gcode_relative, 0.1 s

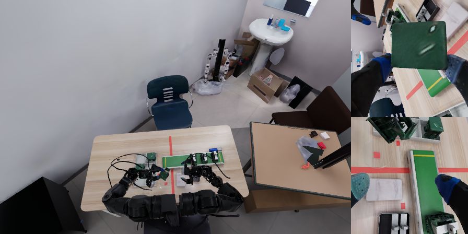R 247 -62 199, 28 74 -61, 94 -9 32, 81. L 247 74 175, 8 -90 -44, -40 37 -84, 61. Camera -148 -29 1396, 57 -1 -82, -7 -100 -3

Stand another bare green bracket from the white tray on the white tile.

T1 G91 G1 X-5.8 Y7.1 Z3.2 A0.4 B-2.0 C5.1 S81.6
T2 G91 G1 X-3.1 Y-4.3 Z1.0 A2.6 B-3.5 C-7.1 S19.2
